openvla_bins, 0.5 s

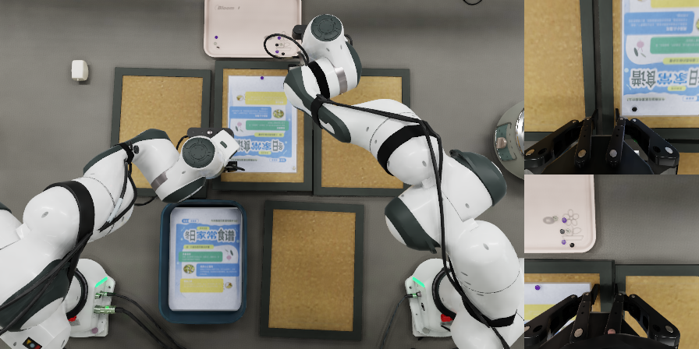R 142 -293 1260, 0 9 100, 100 1 0, 38. L -139 -16 1232, -1 8 100, 100 1 1, 40. Camera 1267, 0 -9 -100

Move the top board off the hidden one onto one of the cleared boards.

127 128 127 128 127 128 91 128 128 128 127 128 128 90
